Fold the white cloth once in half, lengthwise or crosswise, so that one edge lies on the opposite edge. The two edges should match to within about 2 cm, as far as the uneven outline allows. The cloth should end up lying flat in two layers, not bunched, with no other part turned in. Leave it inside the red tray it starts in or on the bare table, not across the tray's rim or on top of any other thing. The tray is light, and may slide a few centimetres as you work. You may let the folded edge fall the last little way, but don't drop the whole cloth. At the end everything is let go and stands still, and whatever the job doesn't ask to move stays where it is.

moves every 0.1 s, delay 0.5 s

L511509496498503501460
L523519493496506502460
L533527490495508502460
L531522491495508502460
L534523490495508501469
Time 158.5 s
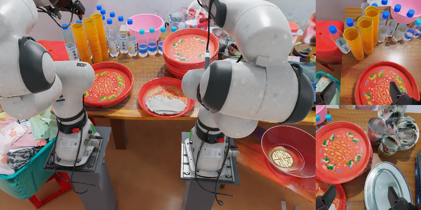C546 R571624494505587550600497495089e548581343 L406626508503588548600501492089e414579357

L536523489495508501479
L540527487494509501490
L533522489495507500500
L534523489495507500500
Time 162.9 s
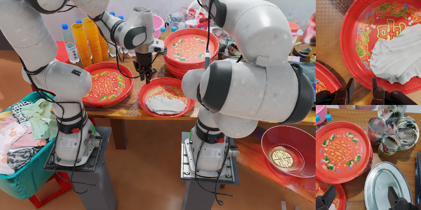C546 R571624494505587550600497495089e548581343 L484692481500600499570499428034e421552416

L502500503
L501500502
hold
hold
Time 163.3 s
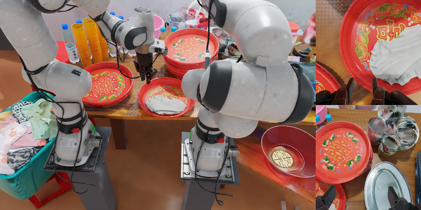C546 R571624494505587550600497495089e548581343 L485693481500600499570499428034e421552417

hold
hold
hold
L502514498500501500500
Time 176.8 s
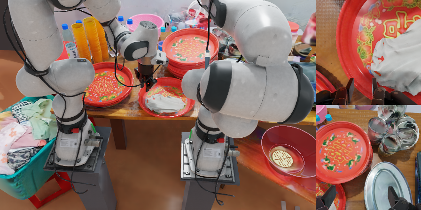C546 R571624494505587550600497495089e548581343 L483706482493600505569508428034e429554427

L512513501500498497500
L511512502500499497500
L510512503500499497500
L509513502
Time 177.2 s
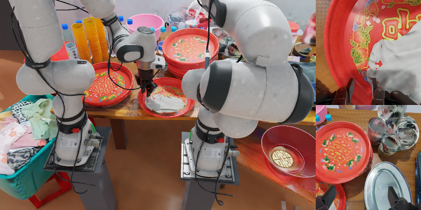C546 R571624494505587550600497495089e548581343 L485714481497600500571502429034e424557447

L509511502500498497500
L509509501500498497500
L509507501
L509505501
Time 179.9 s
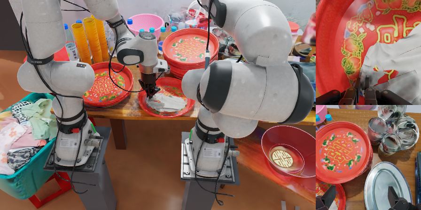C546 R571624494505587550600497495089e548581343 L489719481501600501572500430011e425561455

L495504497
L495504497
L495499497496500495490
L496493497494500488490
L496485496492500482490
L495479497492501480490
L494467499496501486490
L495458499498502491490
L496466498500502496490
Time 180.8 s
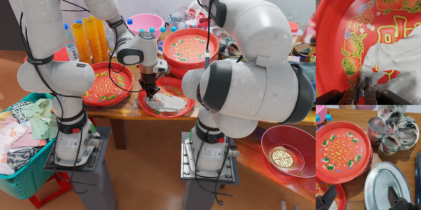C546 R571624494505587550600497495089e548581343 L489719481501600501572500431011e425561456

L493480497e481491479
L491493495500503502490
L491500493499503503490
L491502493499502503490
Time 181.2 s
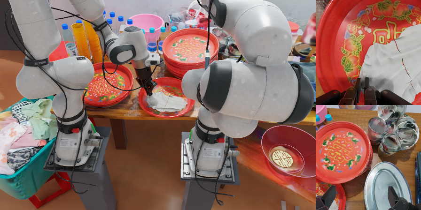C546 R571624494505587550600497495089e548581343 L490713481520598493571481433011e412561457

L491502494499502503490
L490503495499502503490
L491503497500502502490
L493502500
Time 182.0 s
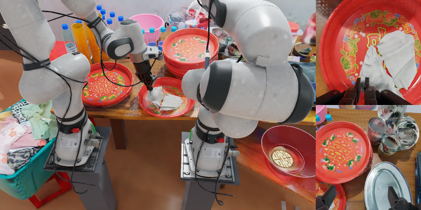C546 R571624494505587550600497495089e548581343 L490705481523597493570478432011e403559452

hold
hold
L502499500
L503499499
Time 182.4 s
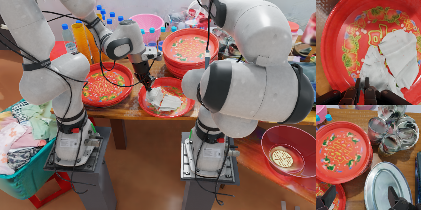C546 R571624494505587550600497495089e548581343 L488706480522597492569479431011e403558451

L503499499
L502499500
hold
hold
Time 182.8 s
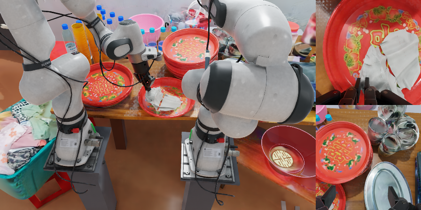C546 R571624494505587550600497495089e548581343 L488706481521597493570480431011e403558450

L500478503500500502490
L498456505501500504490
L494437511502499509490e446500472
L490426518504497512490e442503473
L488426522506497514490
L487433523507497514490
L489449517506497510490
L491463514505497506490
L503483508504497503490
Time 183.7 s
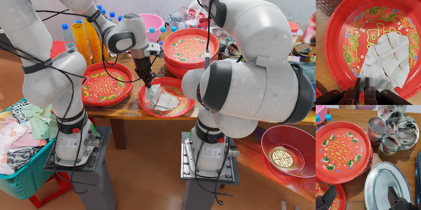C546 R571624494505587550600497495089e548581343 L488697480514599493569485429011e399557445

L513498505503497502490
L524509501503497502490
L535516499502497501490
L532515503503497501490
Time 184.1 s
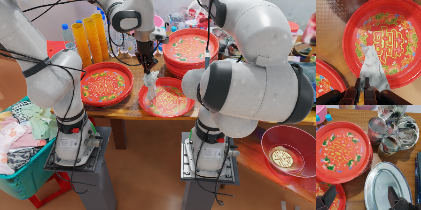C546 R571624494505587550600497495089e548581343 L487679483502600496570496429010e390557441

L533520506504497501490
L534523507504497501490
L531522508503497500490
L531525509504498501490
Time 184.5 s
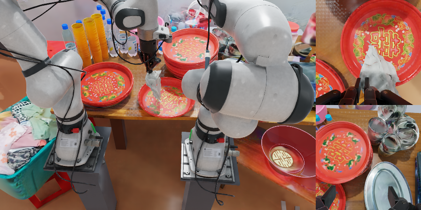C546 R571624494505587550600497495089e548581343 L491678480501600497570497429010e393556440

L532528511504499501490
L529527513504500501490
L529530515506500501490
L529532516507501502490
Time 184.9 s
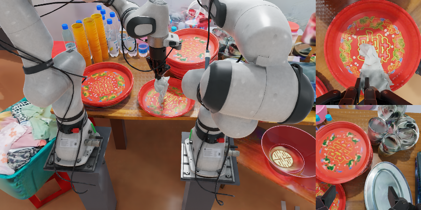C546 R571624494505587550600497495089e548581343 L501684475500600496571497430010e408554439

L525528516507501502490e571523453
L509523520507501502490e548518470
L494517524506501502490
L480511526504500500490
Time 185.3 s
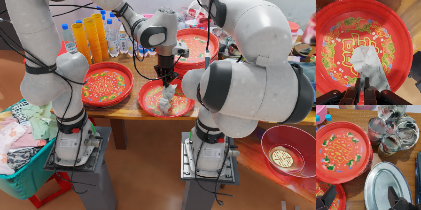C546 R571624494505587550600497495089e548581343 L510692471501600493572494431010e427554430

L472507525
L467510524
L466512521
L475509515
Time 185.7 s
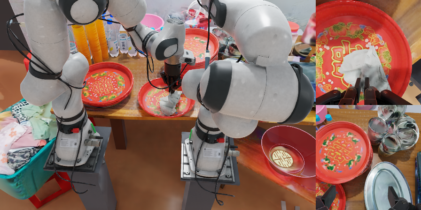C546 R571624494505587550600497495089e548581343 L516701471499600497572499431010e445558418

L482510511
L488510509
L489511509
L489510510
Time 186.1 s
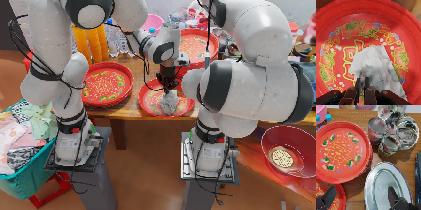C546 R571624494505587550600497495089e548581343 L509706476498600500572502430010e448560417

L491507511
L493506511
L494505510
L494506510
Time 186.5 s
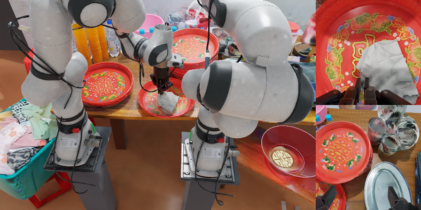C546 R571624494505587550600497495089e548581343 L503710478499600499572500431010e449560418

L493507511
L493507511
L494505511
L496502510
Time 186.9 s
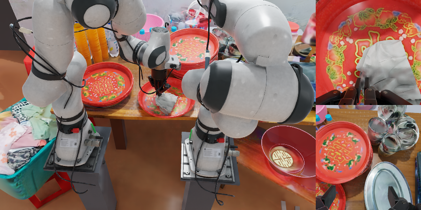C546 R571624494505587550600497495089e548581343 L501712478499600499572500431010e450561419

L497500509
L498499509
L498498509
L498498509
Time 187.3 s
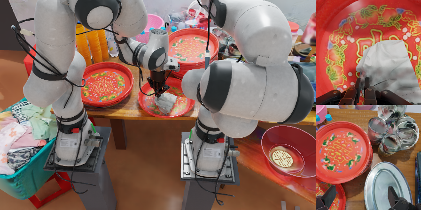C546 R571624494505587550600497495089e548581343 L500715479499600499572500431010e452562419

L498498508
L499498504
hold
L502499499
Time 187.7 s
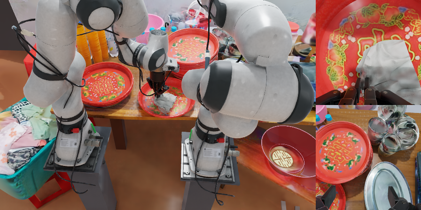C546 R571624494505587550600497495089e548581343 L499715479499600499572500431010e453562419

L502499498
L501499498
L501498498
L501498499
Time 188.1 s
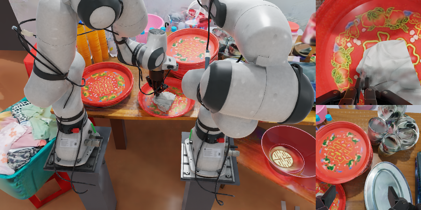C546 R571624494505587550600497495089e548581343 L498715482499600500572500431010e453562420

hold
hold
hold
L499500499499500501517
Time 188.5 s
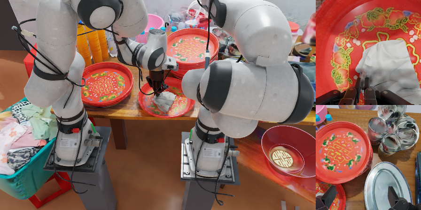C546 R571624494505587550600497495089e548581343 L498715482500600500572500431010e453562420

L499499500500500501517
L499498500500500501516
L499497500500500501514
L499488500
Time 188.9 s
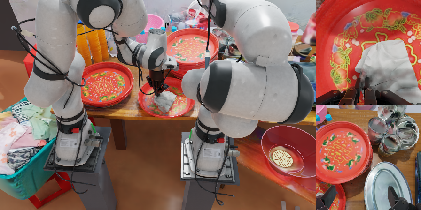C546 R571624494505587550600497495089e548581343 L499715481500600500572500431010e452562420

L499479500
L497461496499500501513
L497465491498499501513
L499464486496498499510
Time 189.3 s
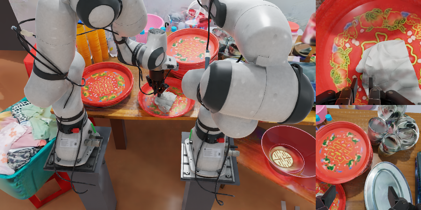C546 R571624494505587550600497495089e548581343 L499715481500600500572500431025e452562420

L497471483496498499500
L496479484496498500500
L494475477494497500514e414495560
L494473480495497499513
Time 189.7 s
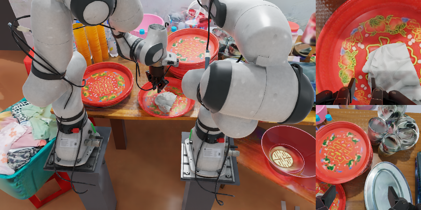C546 R571624494505587550600497495089e548581343 L498710484499600502571502429030e448560420

L491454482497497498510
L494460489498496498500
L495471493499496498500
L496486496500497499500
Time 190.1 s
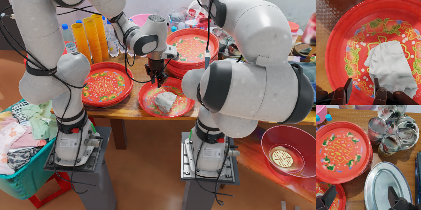C546 R571624494505587550600497495089e548581343 L497700483499600503570503428041e429554430

L494497497501498502500
L494501499502498504500
L494502501503498505500
L496501503503498504500
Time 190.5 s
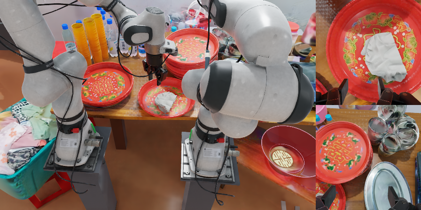C546 R571624494505587550600497495089e548581343 L496690478500600499570499429054e408554441

L498501504502499503500
L499501505
L500500505
L501499504
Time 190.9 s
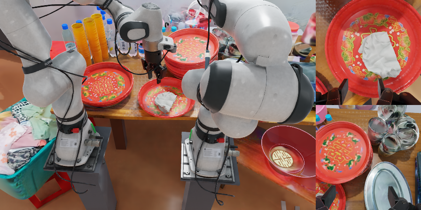C546 R571624494505587550600497495089e548581343 L496688477503600497571496429054e401556443

L501499503
hold
hold
hold
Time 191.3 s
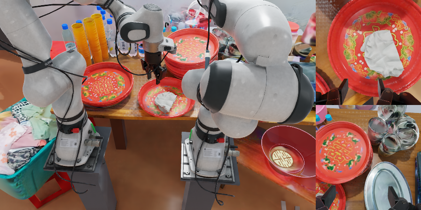C546 R571624494505587550600497495089e548581343 L495688476500600499572499430054e402555443

hold
hold
hold
hold
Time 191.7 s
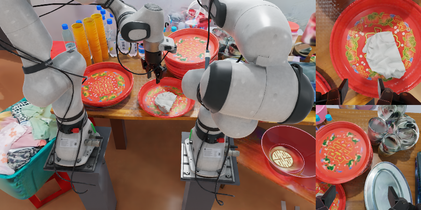C546 R571624494505587550600497495089e548581343 L495688478499600500572500430054e403555442

hold
hold
hold
hold
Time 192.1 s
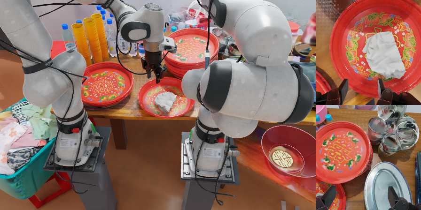C546 R571624494505587550600497495089e548581343 L495688478499600500572500430054e403555442

hold
hold
hold
hold
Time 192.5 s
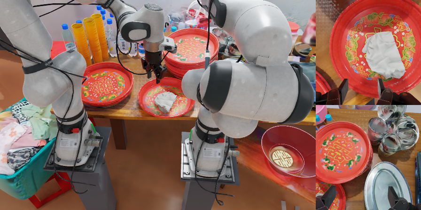C546 R571624494505587550600497495089e548581343 L495688477499600500572500430054e403555443

hold
hold
hold
hold
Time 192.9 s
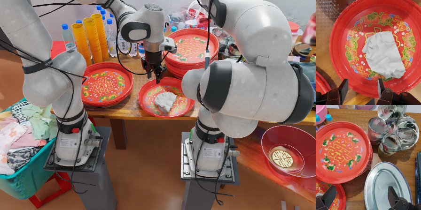C546 R571624494505587550600497495089e548581343 L495688477499600500572500430054e403555443

done
